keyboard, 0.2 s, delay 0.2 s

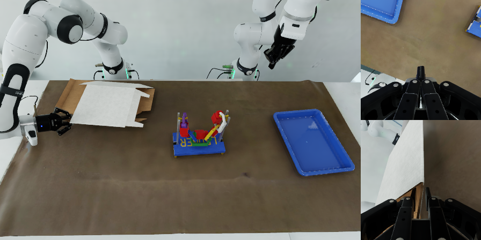R -474 834 589, 80 38 46, -4 80 -59, 18. L 368 545 654, -1 100 1, -89 0 -45, 0. Camera 876, 2 82 58, 100 -2 0

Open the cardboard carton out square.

R> x18
